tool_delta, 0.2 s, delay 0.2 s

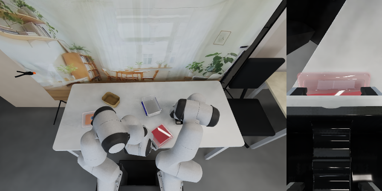R 350 1238 597, 0 100 -1, 100 0 -1, 59. L 45 1170 380, 22 97 15, -57 0 82, 58. Camera 1255, -1 82 57, 100 1 0

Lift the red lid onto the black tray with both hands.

R498496461499501502499 L500500500500500500501
